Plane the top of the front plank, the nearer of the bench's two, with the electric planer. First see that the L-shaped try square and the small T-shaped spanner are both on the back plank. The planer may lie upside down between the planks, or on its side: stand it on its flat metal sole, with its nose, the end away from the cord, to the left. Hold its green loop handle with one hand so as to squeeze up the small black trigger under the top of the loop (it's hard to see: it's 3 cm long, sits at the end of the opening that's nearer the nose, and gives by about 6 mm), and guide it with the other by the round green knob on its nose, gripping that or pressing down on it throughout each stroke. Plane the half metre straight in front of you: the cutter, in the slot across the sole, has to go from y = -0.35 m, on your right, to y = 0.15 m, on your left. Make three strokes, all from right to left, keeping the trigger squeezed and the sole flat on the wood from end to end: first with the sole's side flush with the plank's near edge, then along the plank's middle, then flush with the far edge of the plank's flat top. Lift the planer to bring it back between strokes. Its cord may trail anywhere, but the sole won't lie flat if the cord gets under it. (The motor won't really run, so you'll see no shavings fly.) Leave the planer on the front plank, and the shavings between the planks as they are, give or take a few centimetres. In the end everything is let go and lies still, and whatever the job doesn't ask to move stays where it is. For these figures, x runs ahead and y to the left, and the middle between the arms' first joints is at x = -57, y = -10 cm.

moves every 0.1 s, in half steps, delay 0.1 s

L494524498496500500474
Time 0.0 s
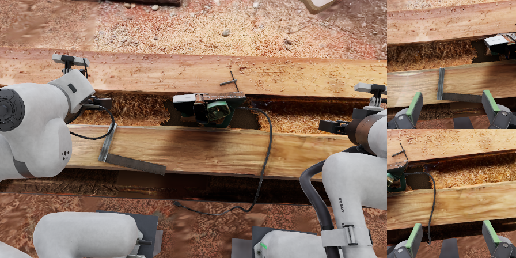C569 R606680324505588547600499490085e576636177 L430678341506587549600499490086e430636190

L490548497490502501474
L483574493484504503476
L477590494482504503486
L476582496484504503495
L474582500484504505500
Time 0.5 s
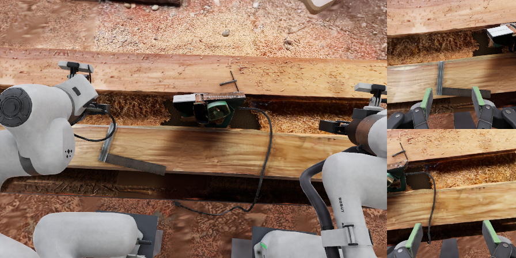C569 R606680324505588547600499490085e576636177 L428689339506591541599498489060e431633193

L472584500484506505500
L472582500486506505500
L472588500484506505500
L472592500484506505500
L474588500484504505500
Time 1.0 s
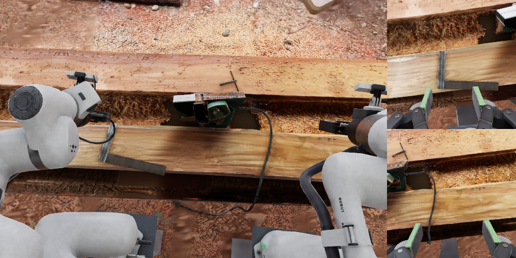C569 R606680324505588547600499490085e576636177 L424706337505595529599499487060e431626201

L472590500484504505500
L472592500484506505500
L472588500484506505500
L470590500482506505500
L470594500482506505500
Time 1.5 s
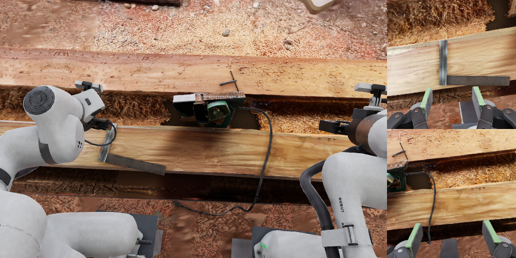C569 R606680324505588547600499490085e576636177 L421721336504598519599499485060e430619212

L470590500482506505500
L472588500484506505500
L474580500486506505500
L474568502488506505500
L476556504490506503500
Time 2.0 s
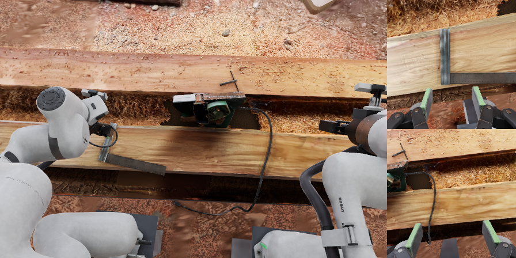C569 R606680324505588547600499490085e576636177 L418737335502600508599499483060e430612228

L479536508492504503500
L481526510494504502500
L483520511496504502500
L485518511
L485518511498504502500
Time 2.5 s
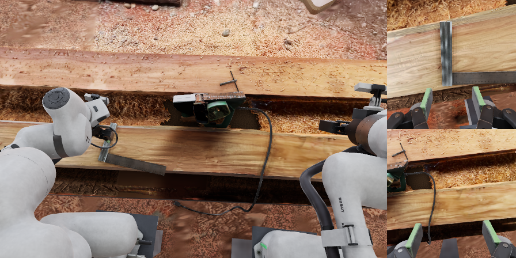C569 R606680324505588547600499490085e576636177 L416745334502600502598499482060e429610238

L485518509498504502500
L487516509496504502500
L487516511
L487510511
L489506513
